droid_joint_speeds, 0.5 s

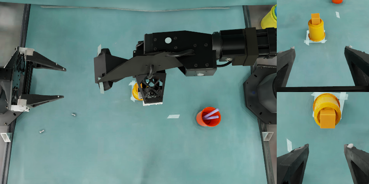R joints -1 18 -7 0 80 -7, 9 -27 154, 1 -2 -100, 100 9 0, 44. L joints -1 -55 77 3 -2 -3, 0 207 190, -2 -94 -35, -100 2 -1, 66. Camera -132 6 668, 21 -1 -98, -1 -100 1

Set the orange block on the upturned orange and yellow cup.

[0.00, 0.01, -0.01, 0.00, 0.01, 0.00, 0.32, 0.00, 0.00, 0.00, 0.00, 0.00, 0.00, 0.00]
